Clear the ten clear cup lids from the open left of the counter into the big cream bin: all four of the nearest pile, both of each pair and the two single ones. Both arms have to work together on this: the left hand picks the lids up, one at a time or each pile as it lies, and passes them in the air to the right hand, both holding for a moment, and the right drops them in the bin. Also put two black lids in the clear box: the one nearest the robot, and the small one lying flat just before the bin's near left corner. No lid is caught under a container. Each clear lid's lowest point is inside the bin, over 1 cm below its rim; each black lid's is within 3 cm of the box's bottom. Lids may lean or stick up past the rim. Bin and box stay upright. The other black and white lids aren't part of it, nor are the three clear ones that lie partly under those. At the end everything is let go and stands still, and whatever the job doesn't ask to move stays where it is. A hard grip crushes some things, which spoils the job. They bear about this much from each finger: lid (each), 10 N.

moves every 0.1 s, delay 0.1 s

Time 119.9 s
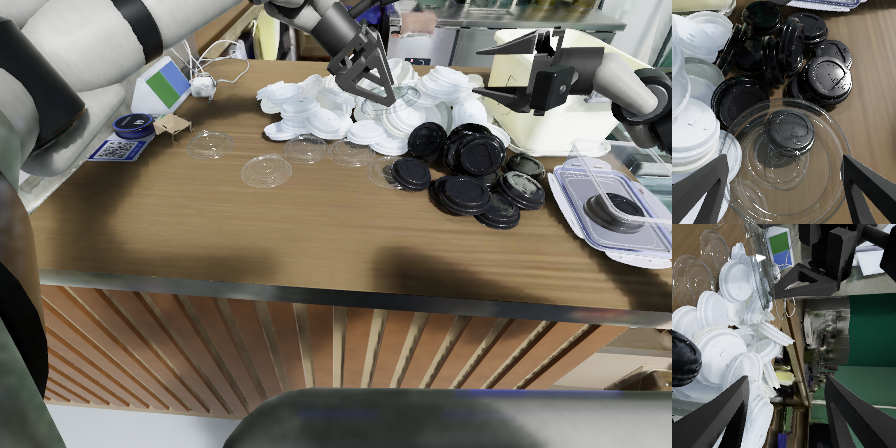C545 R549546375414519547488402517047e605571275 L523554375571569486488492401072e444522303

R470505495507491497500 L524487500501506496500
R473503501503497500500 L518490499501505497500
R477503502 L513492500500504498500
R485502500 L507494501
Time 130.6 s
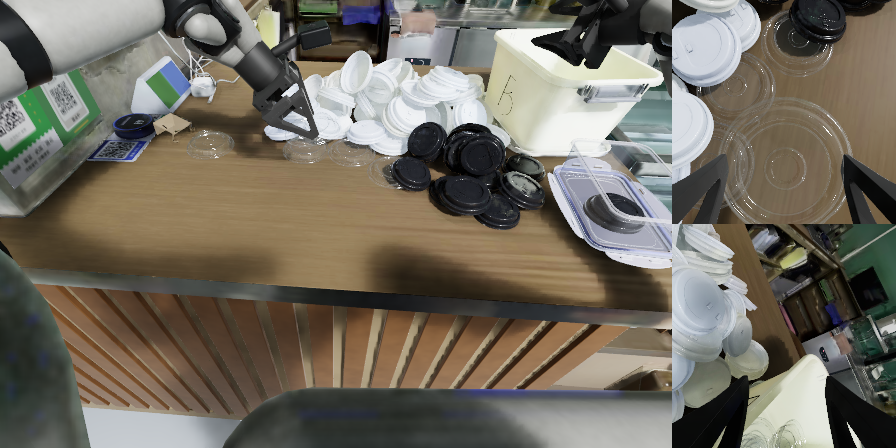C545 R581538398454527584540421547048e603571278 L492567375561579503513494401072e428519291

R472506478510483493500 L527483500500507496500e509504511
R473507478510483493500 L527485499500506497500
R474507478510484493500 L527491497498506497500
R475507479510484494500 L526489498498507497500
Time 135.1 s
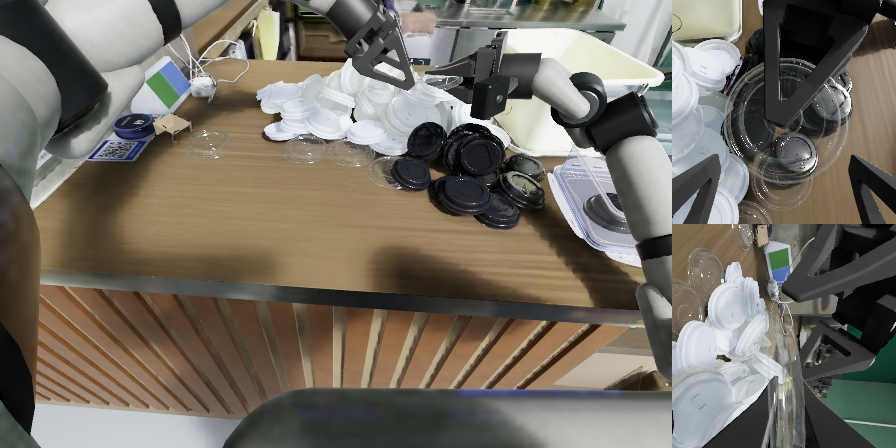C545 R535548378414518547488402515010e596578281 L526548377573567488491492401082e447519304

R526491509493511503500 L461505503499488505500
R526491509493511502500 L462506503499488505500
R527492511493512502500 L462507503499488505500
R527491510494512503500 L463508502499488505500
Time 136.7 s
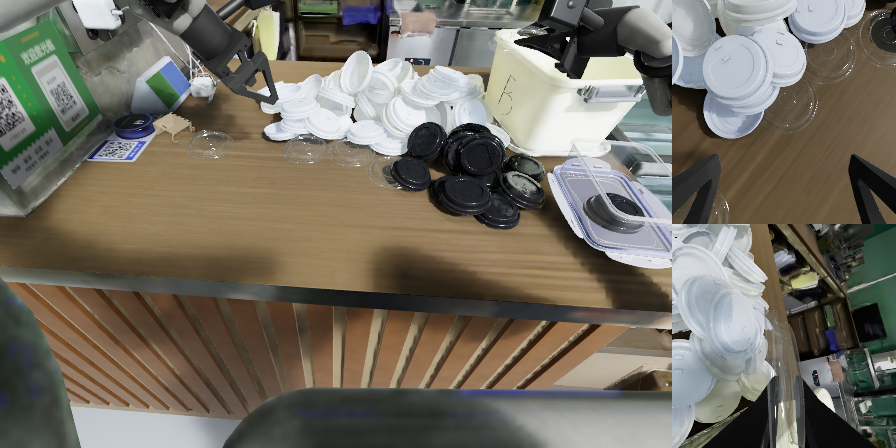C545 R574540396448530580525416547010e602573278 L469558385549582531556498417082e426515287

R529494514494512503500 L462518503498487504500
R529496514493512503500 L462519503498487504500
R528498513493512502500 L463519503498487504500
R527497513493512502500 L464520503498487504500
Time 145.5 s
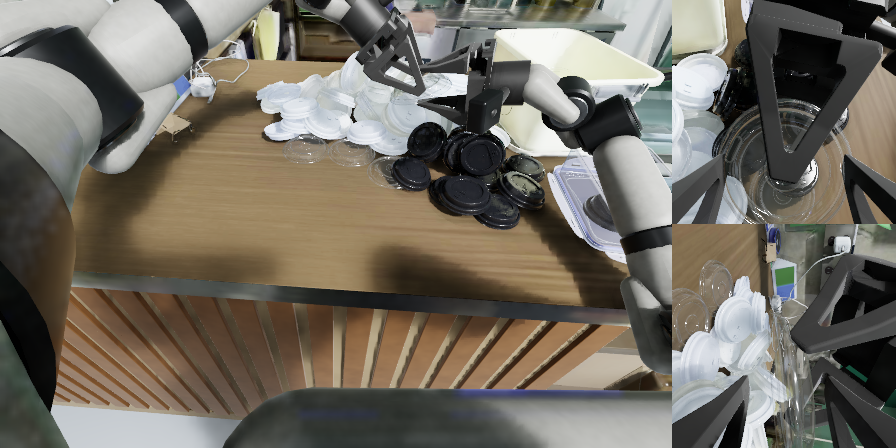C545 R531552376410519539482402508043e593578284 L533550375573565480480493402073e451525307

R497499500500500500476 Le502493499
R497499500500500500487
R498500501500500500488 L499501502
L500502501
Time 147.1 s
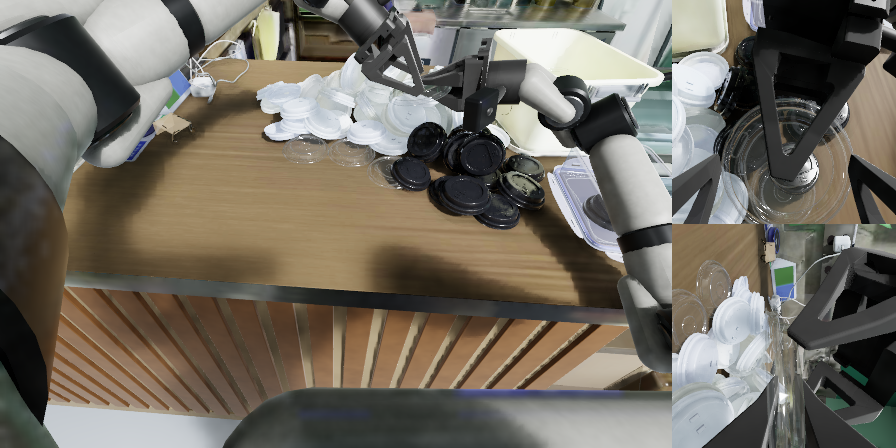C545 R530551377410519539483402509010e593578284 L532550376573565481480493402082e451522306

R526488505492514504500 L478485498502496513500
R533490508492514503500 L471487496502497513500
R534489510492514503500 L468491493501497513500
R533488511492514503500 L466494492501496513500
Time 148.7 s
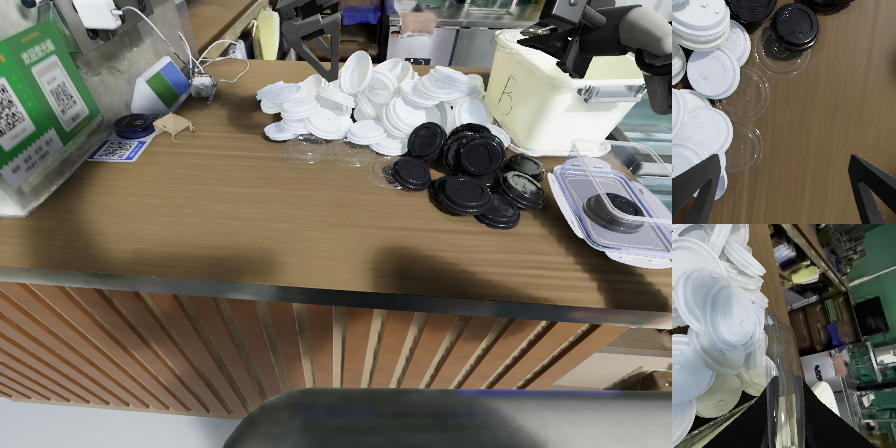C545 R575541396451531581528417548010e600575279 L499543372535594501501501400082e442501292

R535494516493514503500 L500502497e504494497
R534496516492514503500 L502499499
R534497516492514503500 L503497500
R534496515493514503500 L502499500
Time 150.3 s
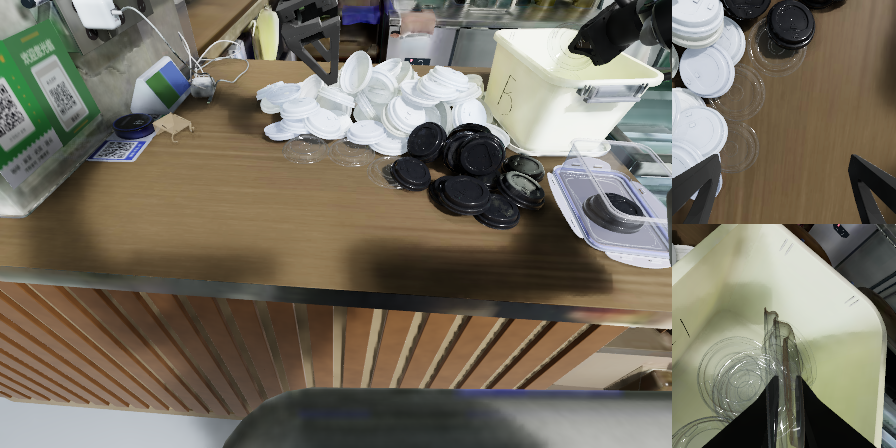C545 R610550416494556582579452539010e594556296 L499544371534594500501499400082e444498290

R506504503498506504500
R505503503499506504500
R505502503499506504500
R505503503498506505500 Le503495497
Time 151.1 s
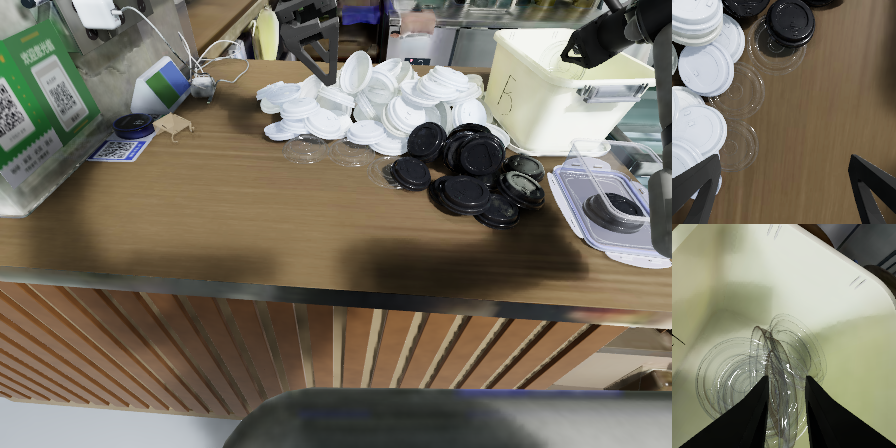C545 R611554418497560580586460533032e590553299 L498545371534594499501499400082e445497290

R505497499501501500506
R505497499
R503497499
R502497500
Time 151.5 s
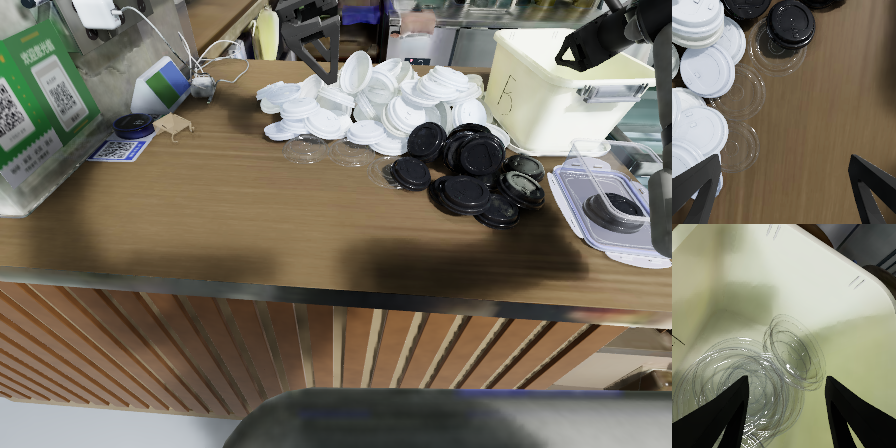C545 R611554418497560580586460532048e590553299 L499544371534594500501499400082e445497290

R502498500
hold
hold
hold
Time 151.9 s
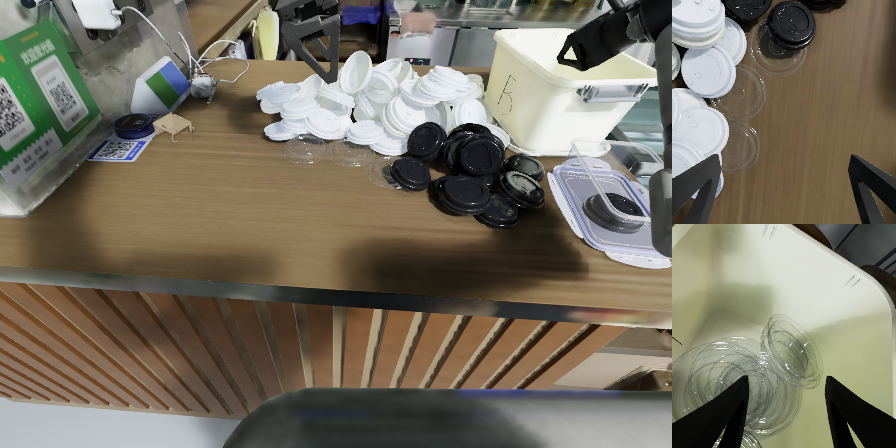C545 R612554418498559581586460532048e590553299 L499544371534594500501500400082e445497290

hold
R498490498
R498480497
R492470491495500499500
R488465486491498497500
R484466480490498496500
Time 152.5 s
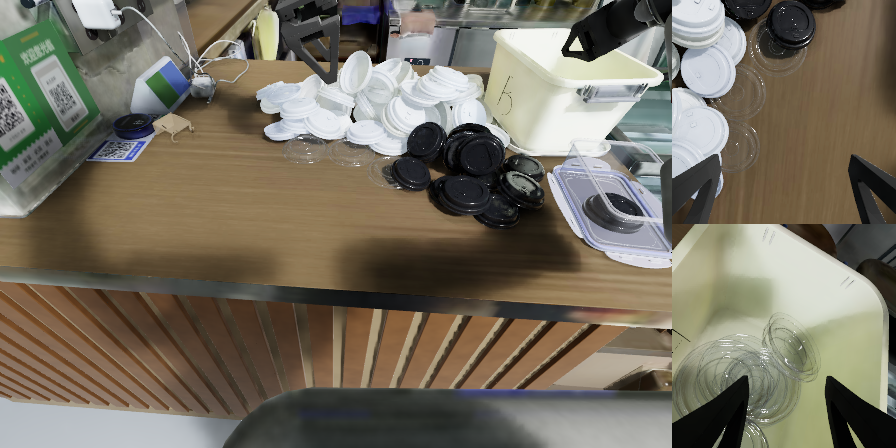C545 R610548415498563577586462534048e592548299 L499544371534594500501499400082e445497290

R487472475490499497500
R484481473490499497500
R483487472489499497500
R482490470489498496526
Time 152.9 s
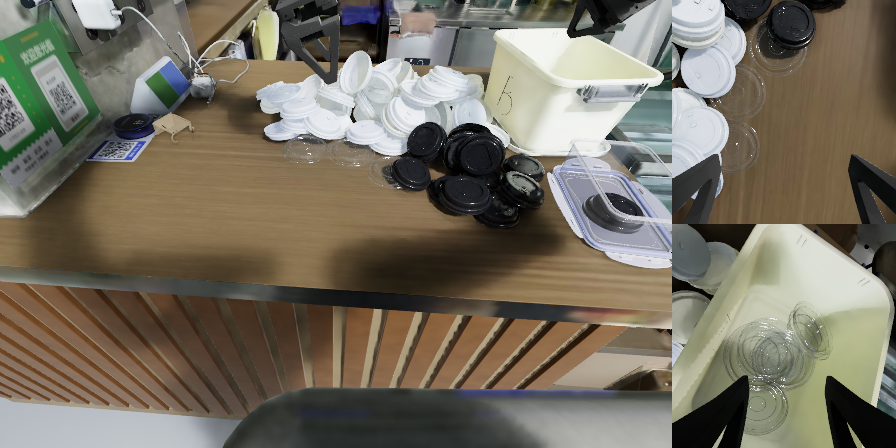C545 R603540406498574567584465541048e596537297 L499544371534594500501499400082e445497290

R482491470490498496526
R483496469490499497516
R482501469489499497500
R482506470489499497500
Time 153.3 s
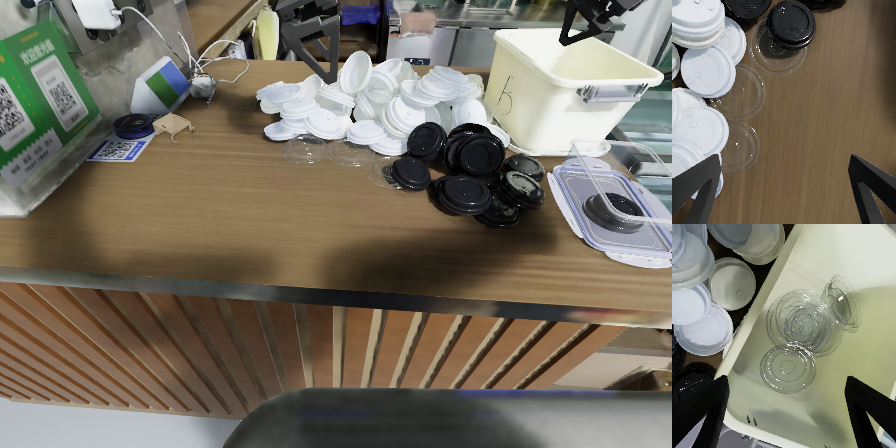C545 R596539394501584555581468548073e599528293 L499544371534594500501499400082e445497290

R482507471490499498500
R483512472489498498500e502473487
R484517473489498498500e500474488
R488518477490499497500
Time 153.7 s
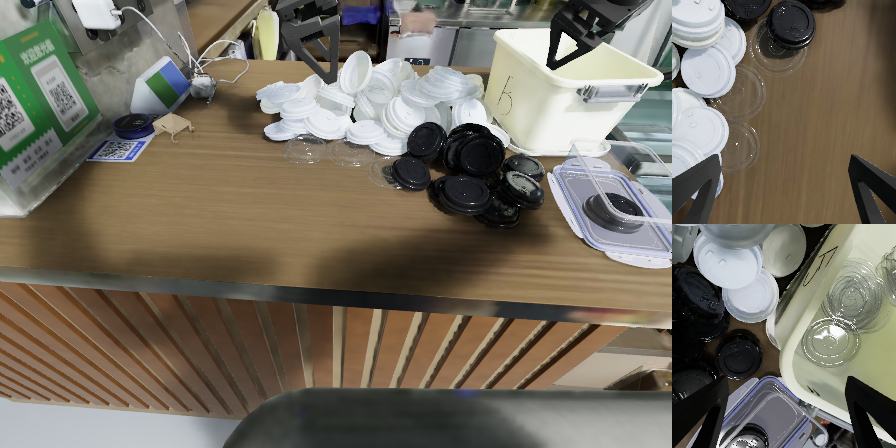C545 R587545383501592540579474556073e601520289 L499544371534594500501499400082e445497290

R493520480490500497500
R490528483489499498500
R491532485488499498500
R495534489488499498500e490493504
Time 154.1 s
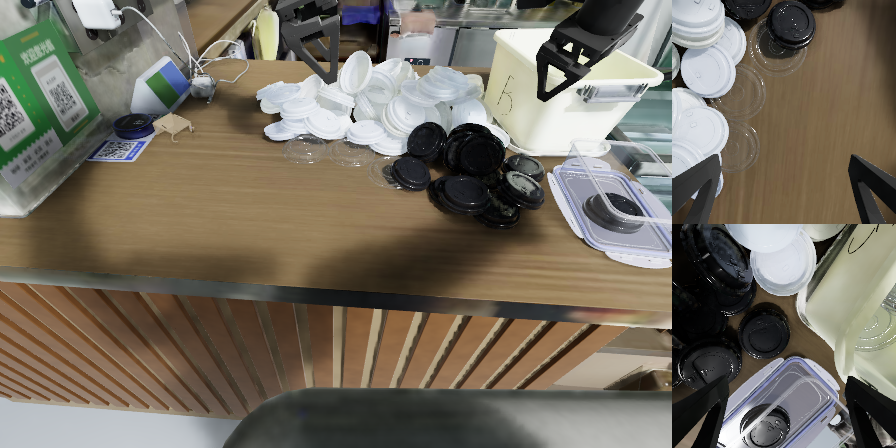C545 R585554376506596527577478560073e600515287 L499544371534594500501499400082e445497290

R496534492488498498500e488494506
R499531498494498498500
R499528500
R500522500
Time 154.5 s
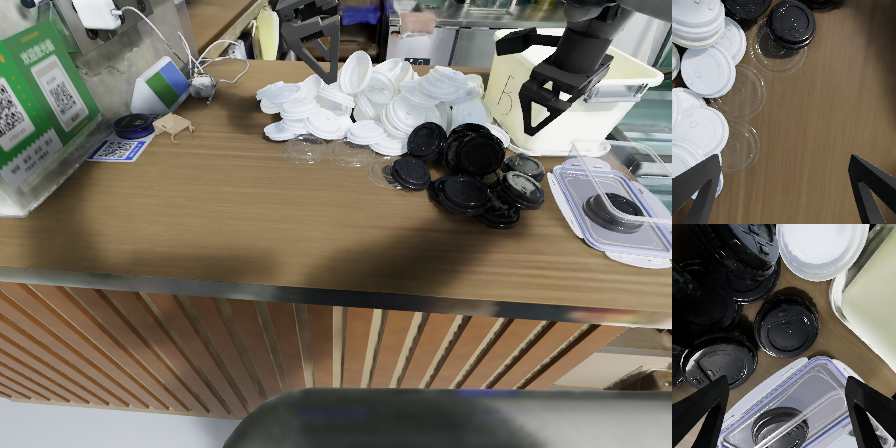C545 R583567373507599515576484563073e597515289 L499544371534594500501499400082e445497290

R502523498
R502518501
R501516501
R501513499e501502500
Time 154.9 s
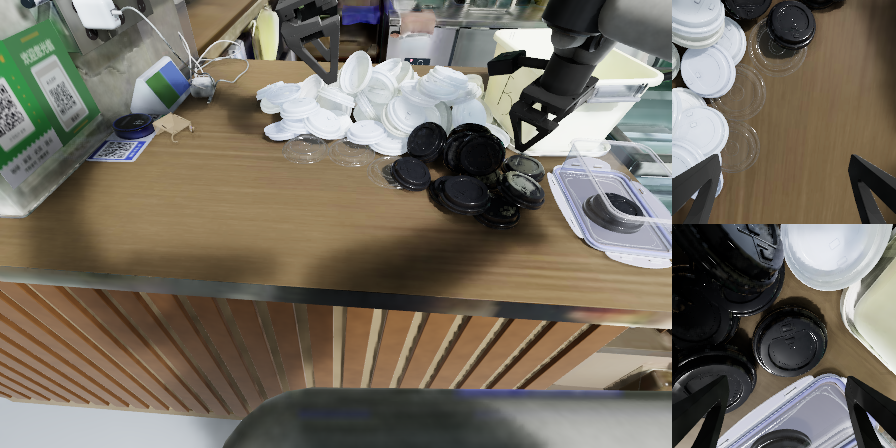C545 R583575374507599515575485564073e598521290 L499544371534594500501499400082e445497290

R501510499e500500500
R501508500
R503508502
R503509501
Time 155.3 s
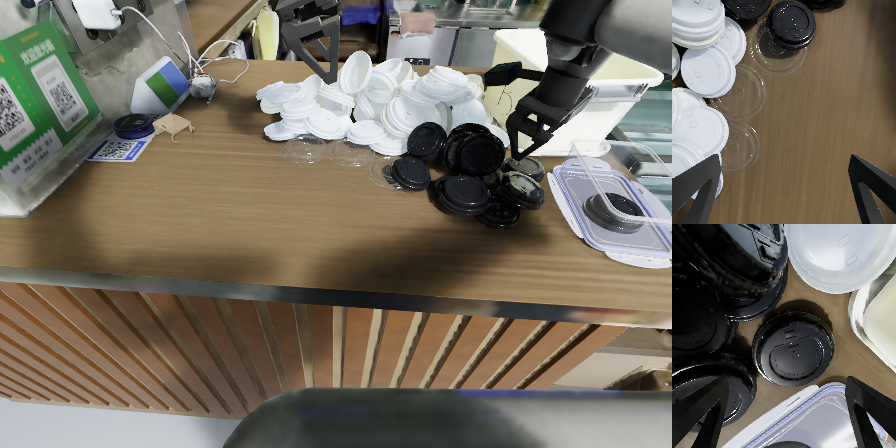C545 R584578374507599515575485564073e598522290 L499544371534594500501499400082e445497290

R503510500
R502509501
R501506501
R502504501
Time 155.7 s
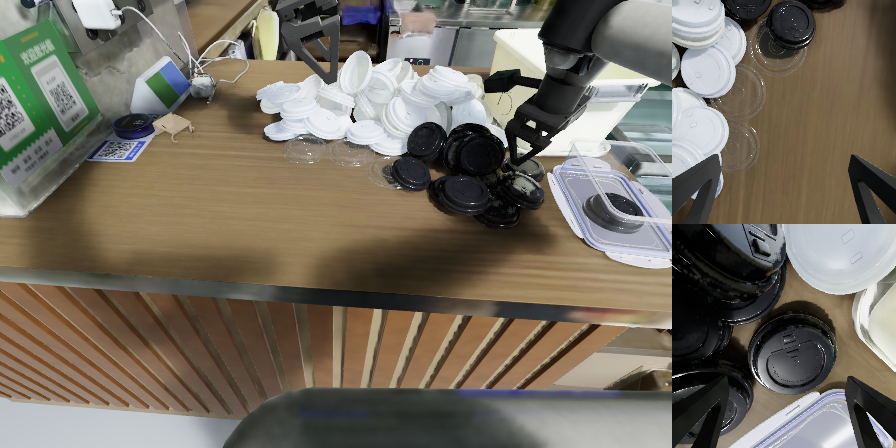C545 R584581374507599515575485564073e599524290 L499544371534594500501499400082e445497290

R502502500e499495499
Re499495499
hold
R500498501
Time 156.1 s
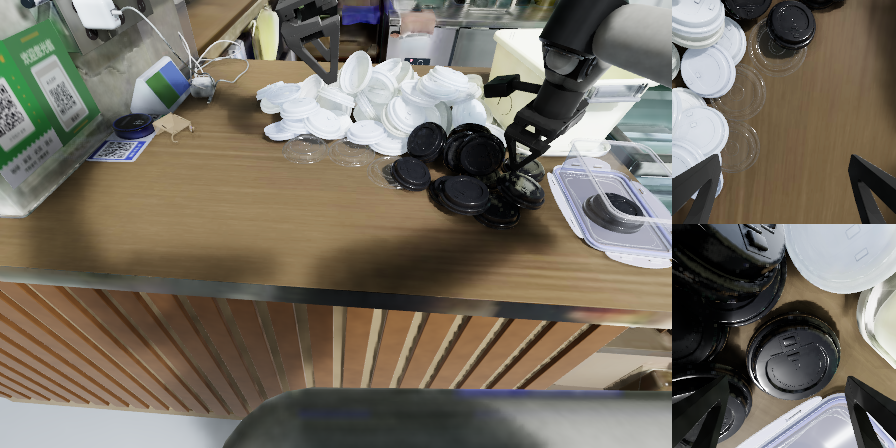C545 R585583374507599514576485564073e599524290 L499544371534594500501499400082e445497290

hold
hold
hold
hold
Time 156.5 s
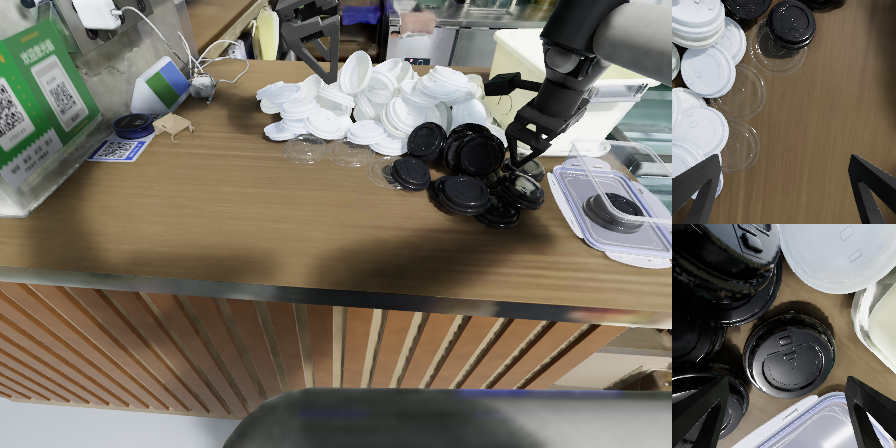C545 R585582374508599515575484564073e599524290 L499544371534594500501499400082e445497290

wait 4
R502508500
R504517501
R504521500
R503521499
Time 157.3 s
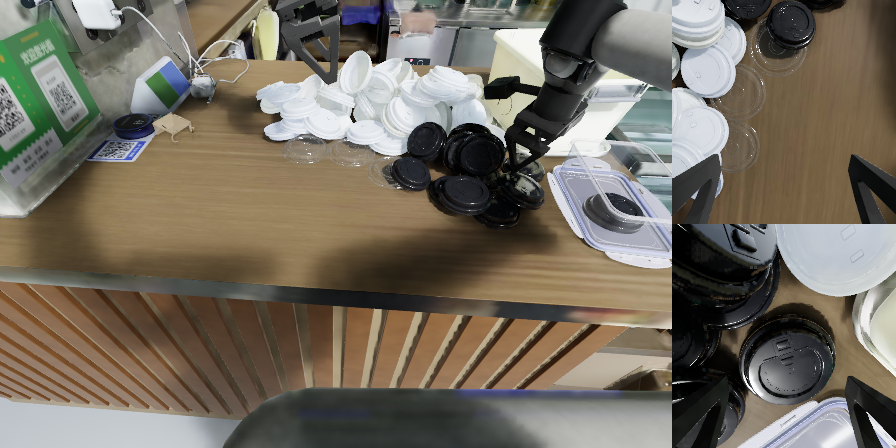C545 R586585374508599515575484564073e599525290 L499544371534594500501499400082e445497290

R501515500
R500511502
R499506501501500500495
R499506500500500500495e499499500
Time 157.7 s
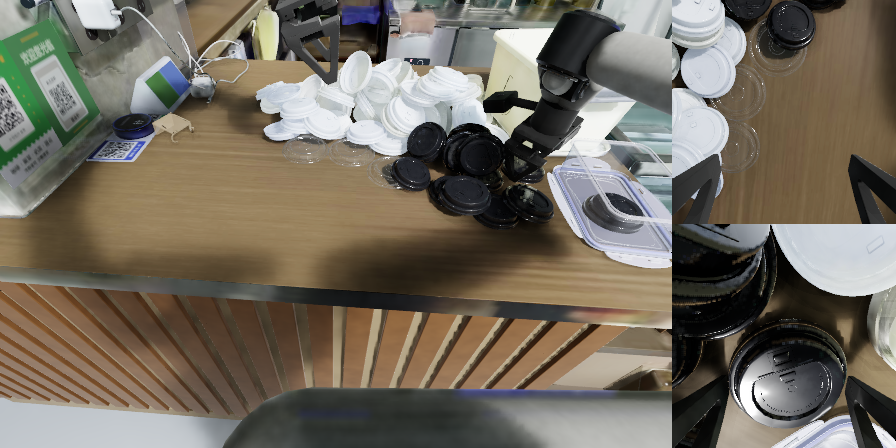C545 R587590375507599515576485563073e600529291 L499544371534594500501499400082e445497290

R499505499500500500495e499498500
R501504499500500499495
R501504499500500499495
R501504499500500499495
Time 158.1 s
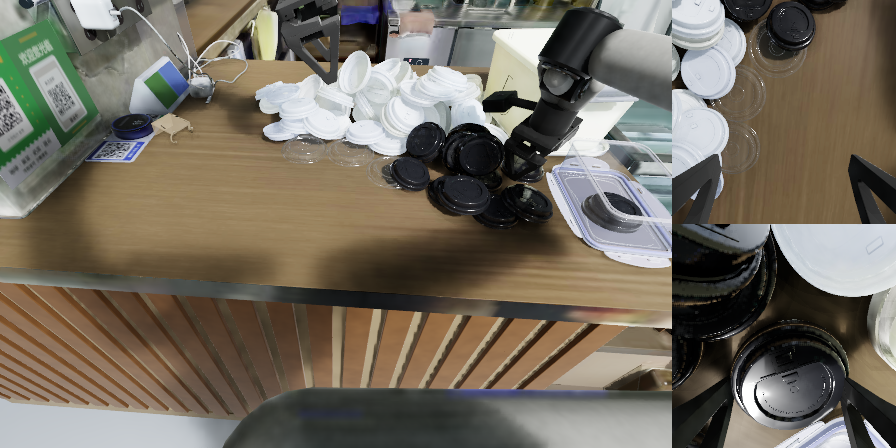C545 R587590375507599515576485563066e600528290 L499544371534594500501499400082e445497290

R501504499500500499495
R501504499500500499495
R500498498500500499508
R499492497
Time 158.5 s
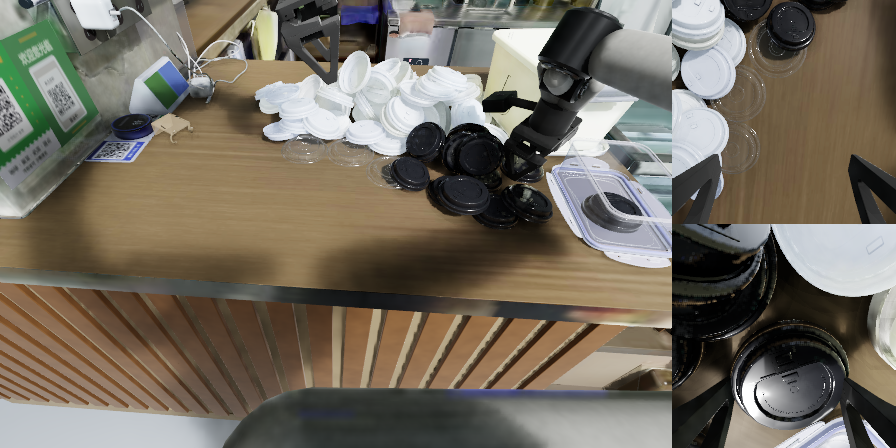C545 R586590375507599515576485563065e600528290 L499544371534594500501499400082e445497290

R497479495
R494467493
R497456494500497502500
R501456494500495503500
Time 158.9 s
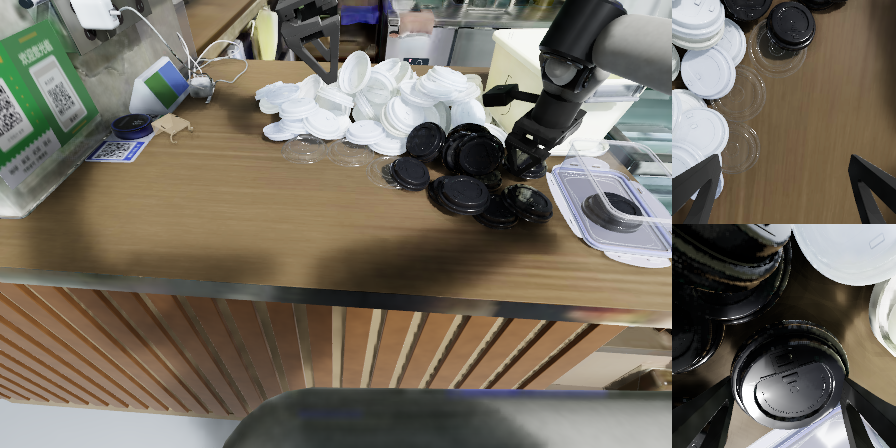C545 R585584372507599514575486564065e600523289 L499544371534594500501499400082e445497290

R509461491500494504500
R514464489499493504500e506468476
R521469487499493504500e507471474
R525469488500494504500
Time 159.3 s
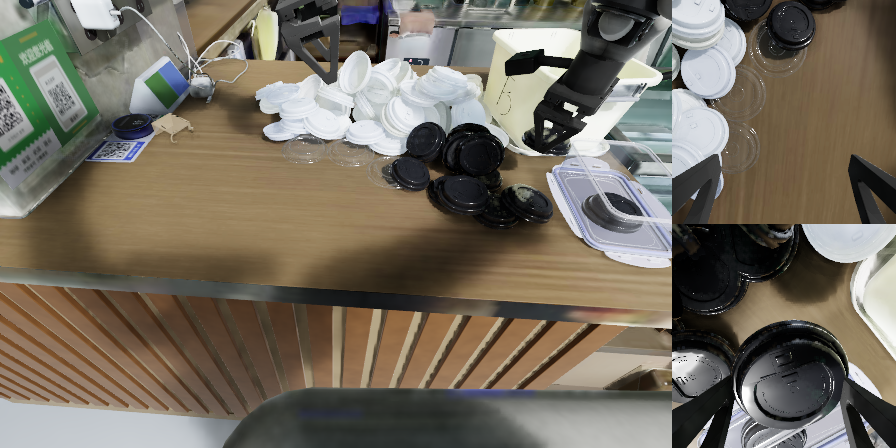C545 R588571368500599512568491572065e602512282 L499544371534594500501499400082e445497290

R532476486500495504500
R534484485499495504500
R523492490499498502500
R520497492499498502500
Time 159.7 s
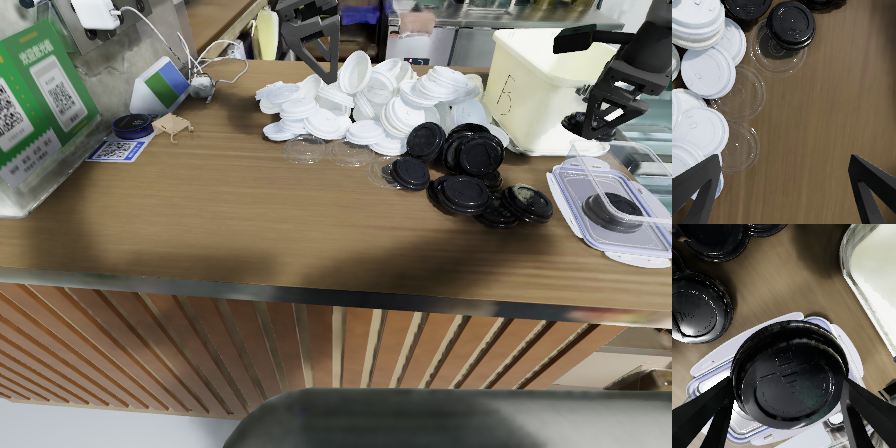C545 R599562363494599512563495578065e605506272 L499544371534594500501499400082e445497290

R518501492499496502500
R519500492499496502500
R517500493
R510504496499499502500
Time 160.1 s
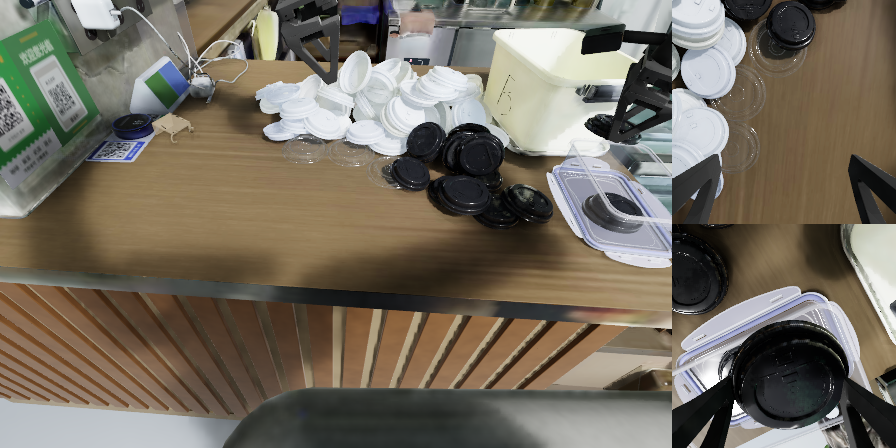C545 R605562361491599510559497581065e607506268 L499544371534594500501499400082e445497290

R506507497500498502500
R506508497500498502500
R506506498500498502500
R504504500
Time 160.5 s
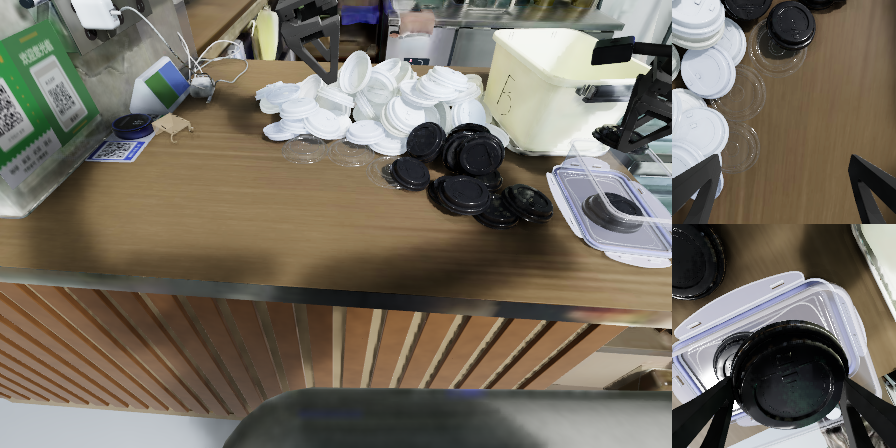C545 R608565359489599509557499582065e608506267 L499544371534594500501499400082e445497290

R504504500
R505504499500499501500
R505503499
R503501500
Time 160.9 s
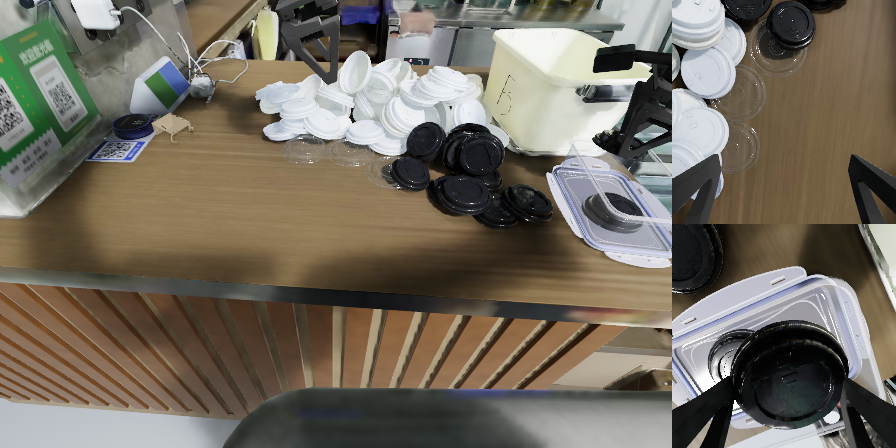C545 R609568359488599508555500584065e609507267 L499544371534594500501499400082e445497290

R501498501
R500497501
R500497501
R500497501
hold
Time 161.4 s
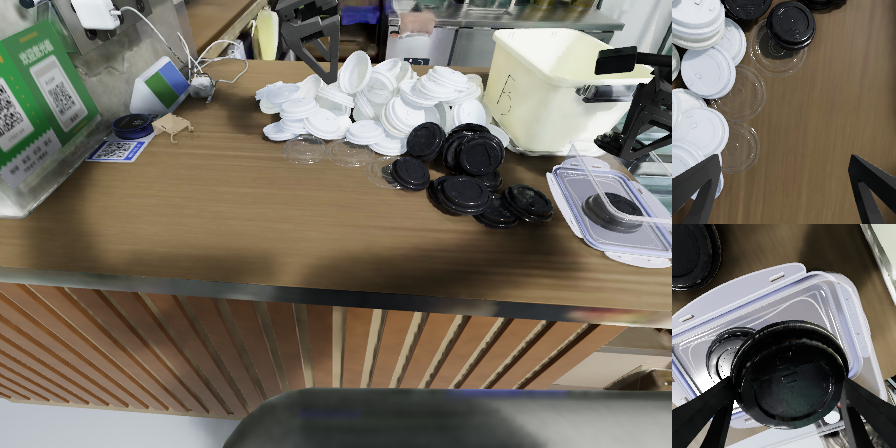C545 R610568359488599508555500584065e609507266 L499544371534594500501499400082e445497290

hold
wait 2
R501514500
R502525500
R502525499
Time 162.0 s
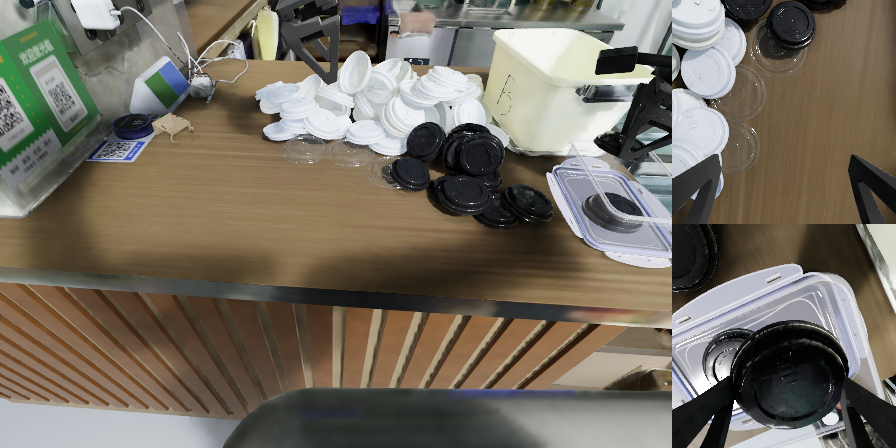C545 R610570359487599509555499583065e609508267 L499544371534594500501499400082e445497290

R501521498
R500518499
R500517499
R499517498
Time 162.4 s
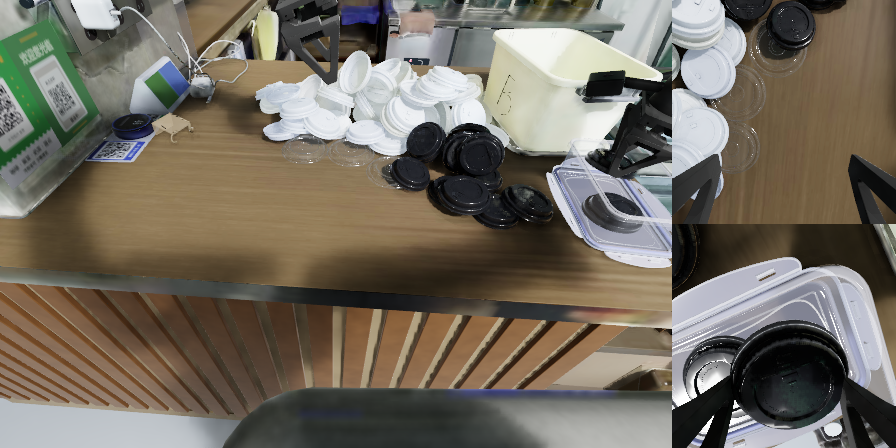C545 R611577359487599509555499583065e610511267 L499544371534594500501499400082e445497290

R499513498
R498509499
R498508499500500500500
R498509499
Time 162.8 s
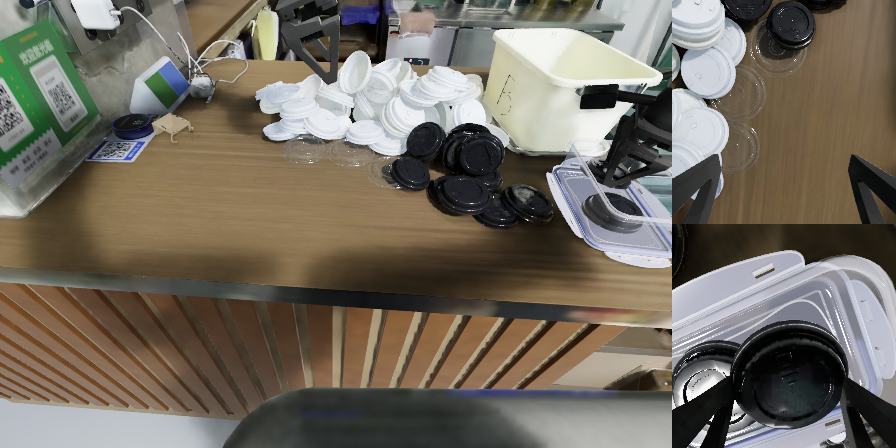C545 R612581359487599509556499583065e610512268 L499544371534594500501499400082e445497290

R498510499
R498510499
R498507499499500500514
R498504499499500500509
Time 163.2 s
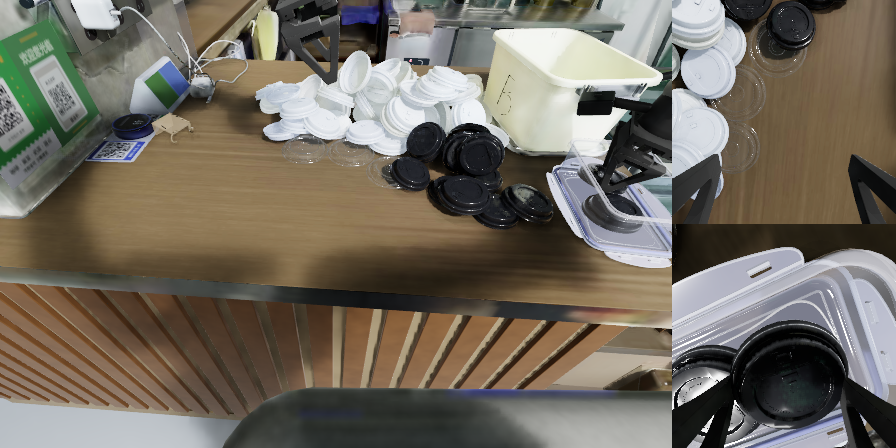C545 R612584359487599509556499583067e611513268 L499544371534594500501499400082e445497290

R498502499499500500505
R499502498
R499502499
hold
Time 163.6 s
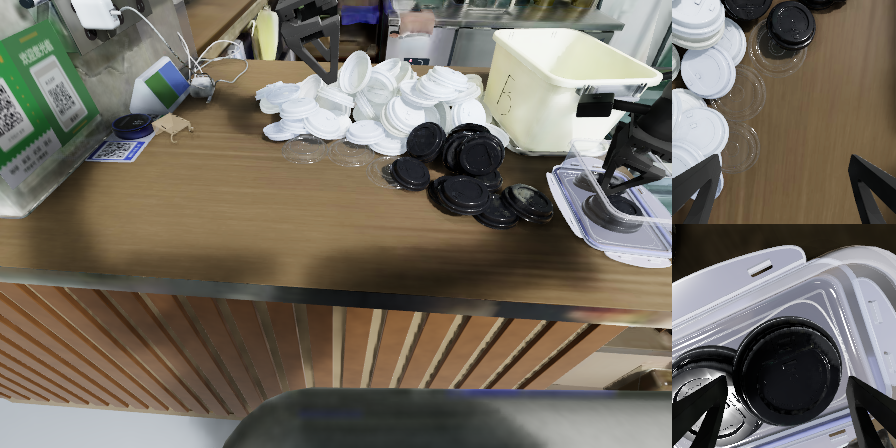C545 R612584359487599509556500583075e611513268 L499544371534594500501499400082e445497290

hold
hold
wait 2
R500492500
R500484500
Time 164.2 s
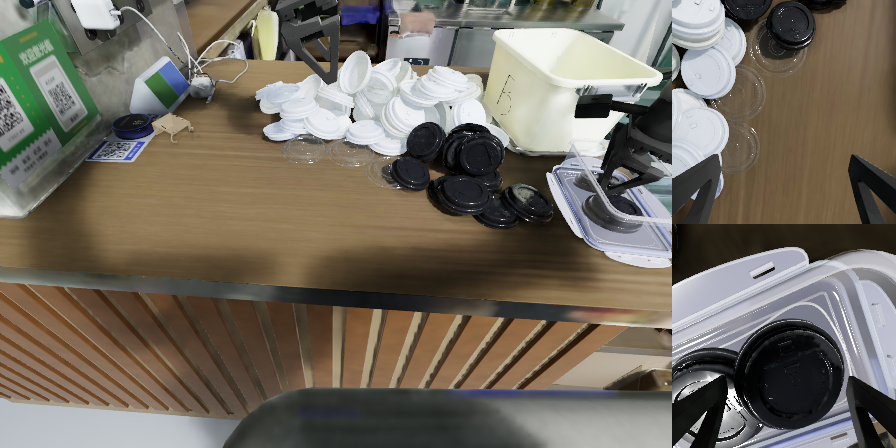C545 R611585359487599509556500583075e611513268 L499544371534594500501499400082e445497290

R499474499
R499464500
R496461498503497499500
R491463495504494499500
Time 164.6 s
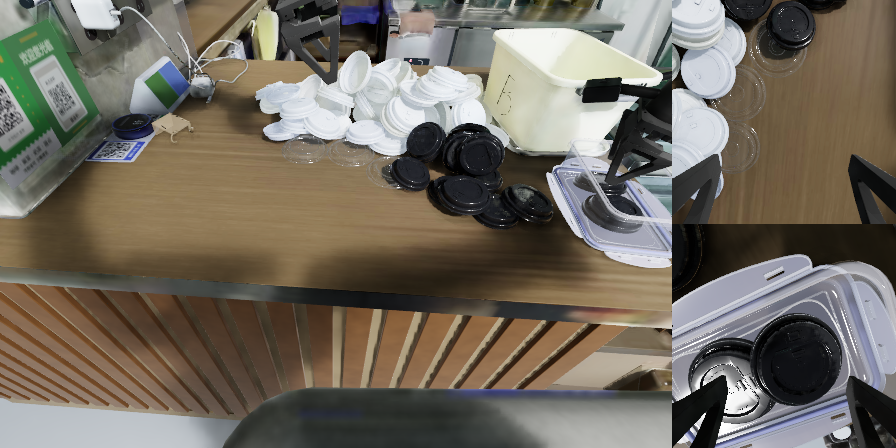C545 R610577358486599507556502583075e610510267 L499544371534594500501499400082e445497290

R486468490504492498460
R481474486503492499460
R475482482503491499460
R474486481503492499470
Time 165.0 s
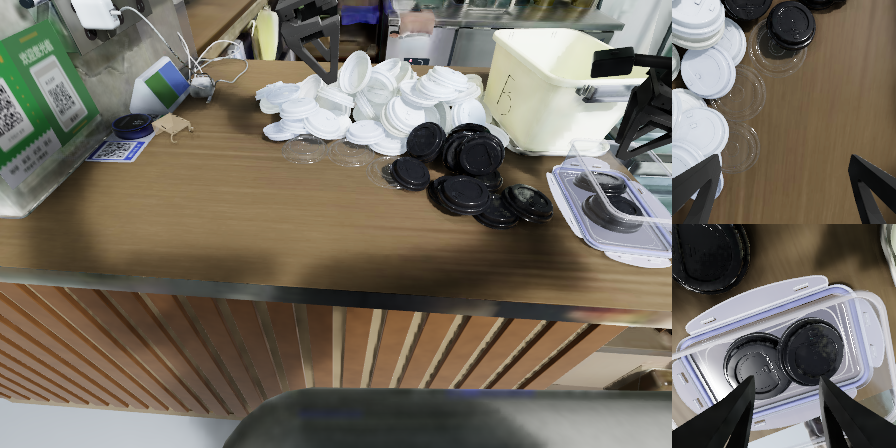C545 R604566354487599510548497588032e610505260 L499544371534594500501499400082e445497290

R474491480504492499485
R474493481504492499500
R474497480503492499500
R474499481503493499500
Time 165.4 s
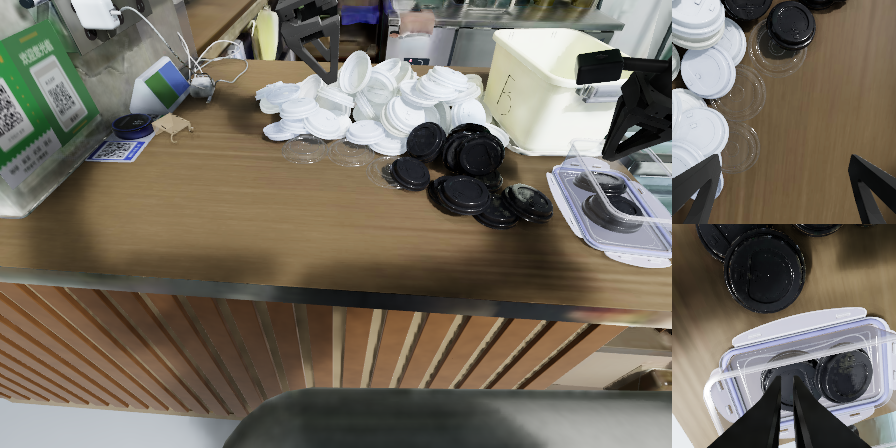C545 R593564346487598512537493593007e610502253 L499544371534594500501499400082e445497290

R474503481503493499500
R475505481504493499500
R476510482504493499500
R479513484503493499500
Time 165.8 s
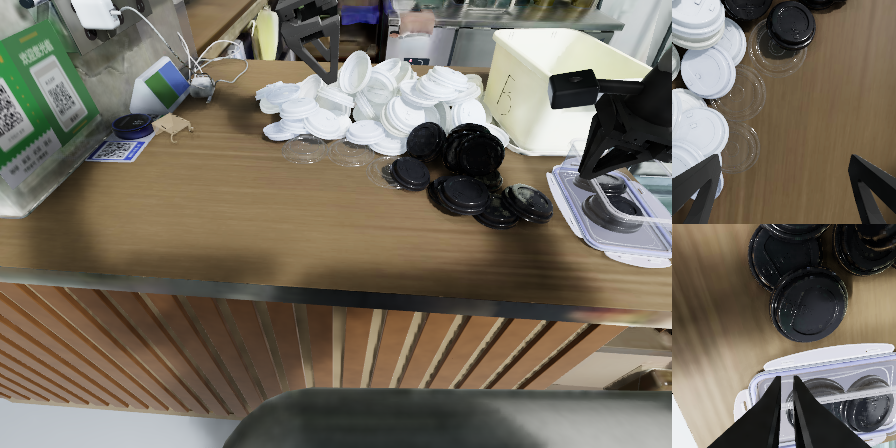C545 R582567339488598515527489596007e610501248 L499544371534594500501499400082e445497290

R487509491502495500500
R493509496502495500500
R495512497503496500500
R494516495502495500500
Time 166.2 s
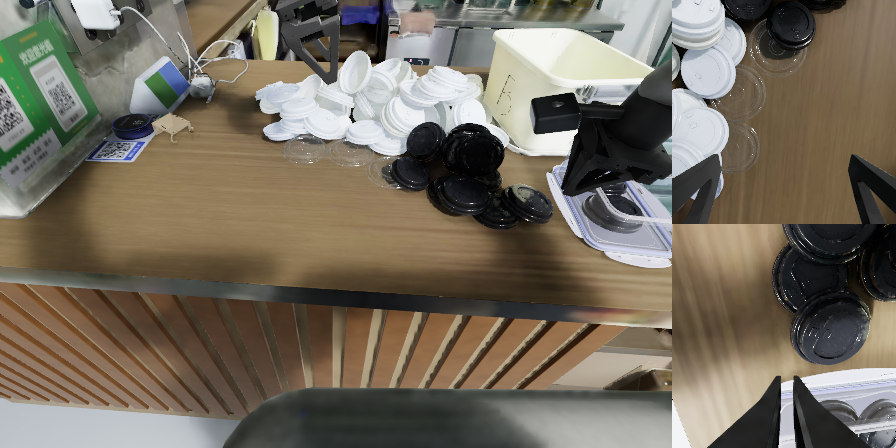C545 R577571335487598517521486597007e610501245 L499544371534594500501499400082e445497290

R495514496501496500500
R498506499
R498505500501497499500
R498505500502496499500
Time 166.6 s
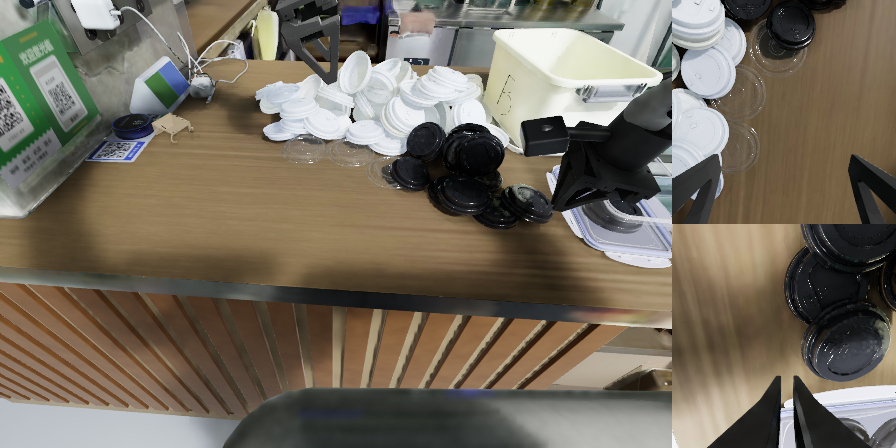C545 R576576334487598517517485597007e611502245 L499544371534594500501499400082e445497290

R498508499501496500500
R498507499501497500500
R500507500501497500500
R499506500501497500500
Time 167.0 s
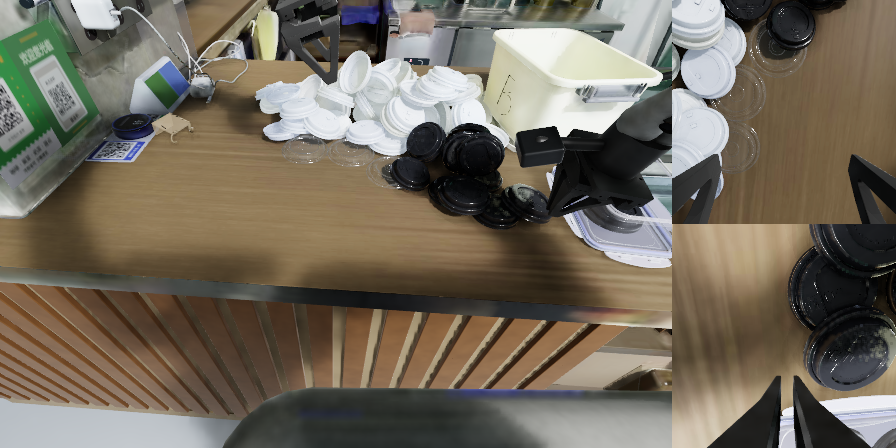C545 R575579334487598518513484598007e611502246 L499544371534594500501499400082e445497290

R500503500
hold
hold
hold
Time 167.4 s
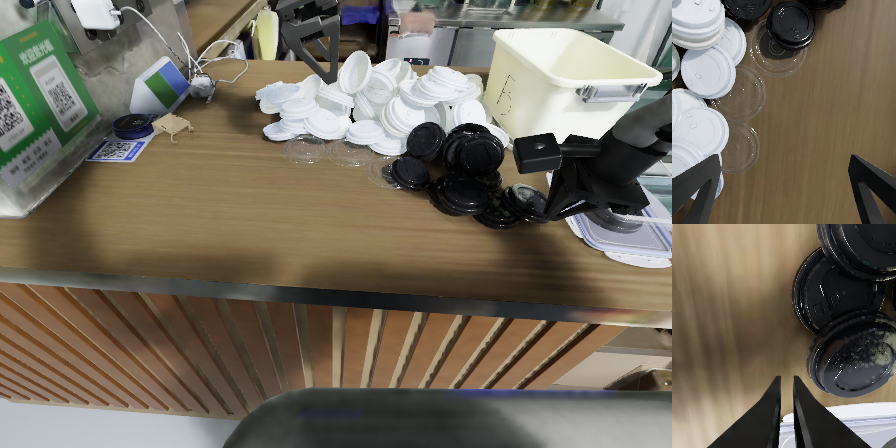C545 R575580334487598518512484598007e611503246 L499544371534594500501499400082e445497290

R504507501501497500500
R508514501501494500500
R509520501500494500500
R511520503500495500500
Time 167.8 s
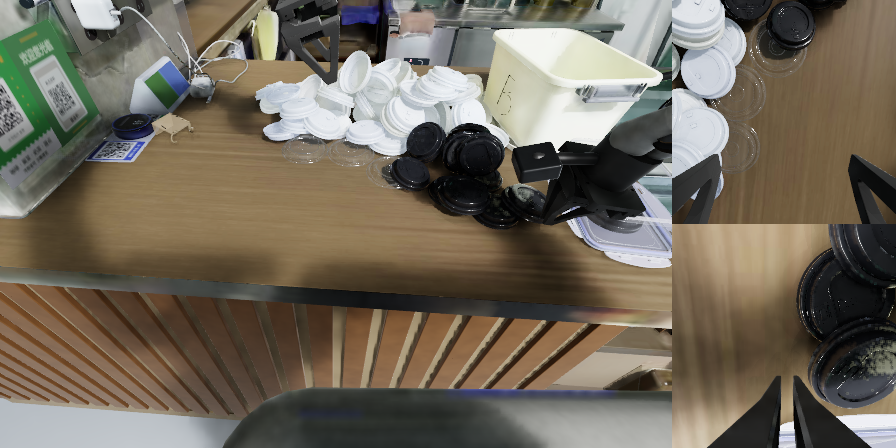C545 R576584334485597518505483598007e611504246 L499544371534594500501499400082e445497290

R506517503500494500500
R503515502499494500500
R501508506500496500500
R499502510
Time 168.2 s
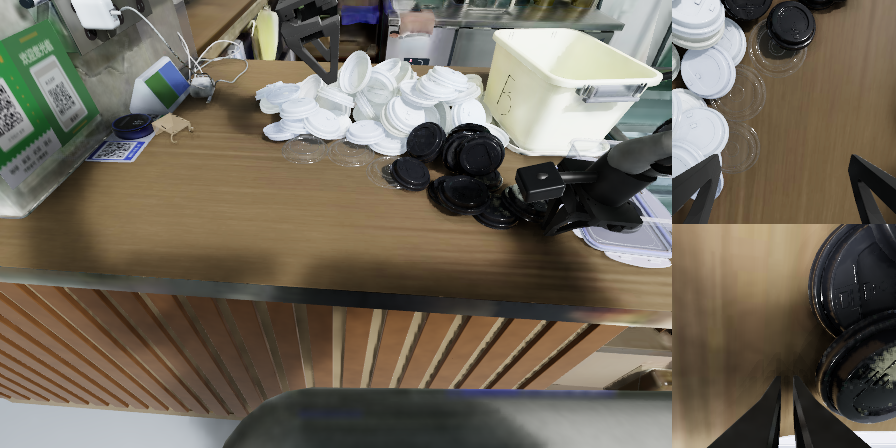C545 R579590335484597517499483599007e612505248 L499544371534594500501499400082e445497290

R499499513
R499497515
R500499512
R499499510
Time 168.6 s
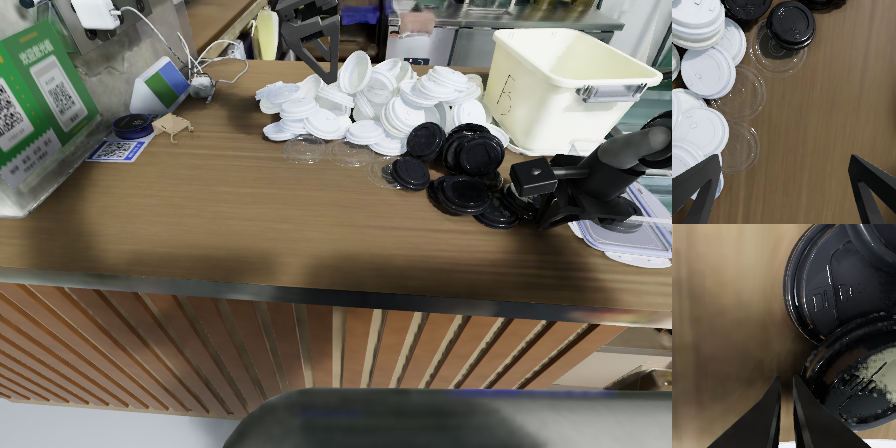C545 R579590339484597517497482598007e612507251 L499544371534594500501499400082e445497290

R500499508
R499498509
R500499509
R499499509
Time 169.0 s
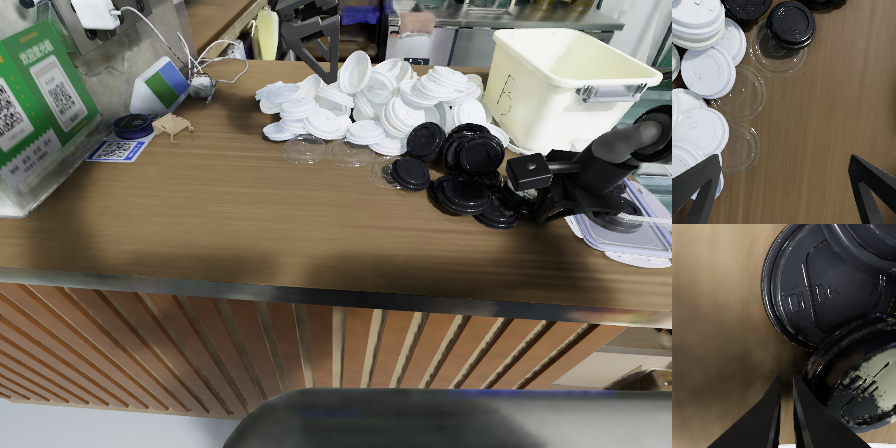C545 R579590342484597517497482598007e612508254 L499544371534594500501499400082e445497290

R500499505
R500498503
R501498502
R501498502
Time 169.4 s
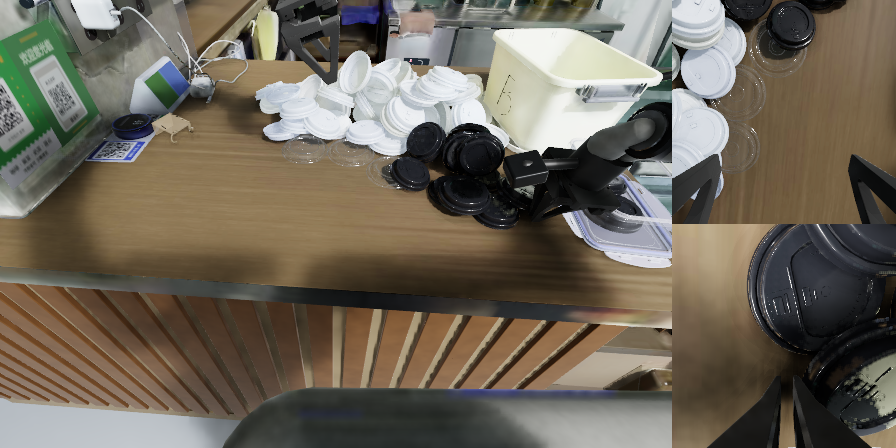C545 R578591344484597517497482598007e612508255 L499544371534594500501499400082e445497290

R501498501
R501498501
R501498501
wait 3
R500495497
R500490494
